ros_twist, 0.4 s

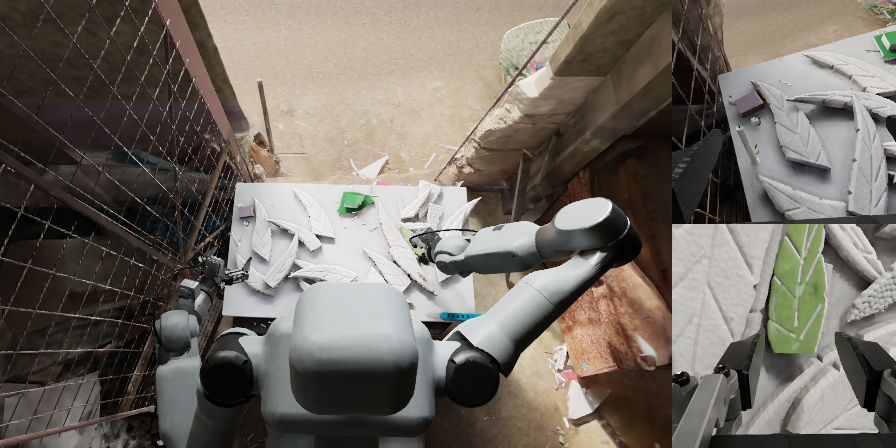R 359 -247 64, 29 1 -96, 74 -64 22, 49. L 298 323 216, 78 -24 -58, -28 -96 2, 100. Camera 6 13 1389, 31 2 -95, 3 -100 -1

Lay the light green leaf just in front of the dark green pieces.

right_twist: {linear: {x: -0.014, y: -0.020, z: -0.003}, angular: {x: -0.01, y: -0.02, z: -0.05}}
right_gripper: {position: 0.049}
left_twist: {linear: {x: 0.000, y: 0.000, z: 0.000}, angular: {x: 0.00, y: 0.00, z: 0.00}}
left_gripper: {position: 0.100}
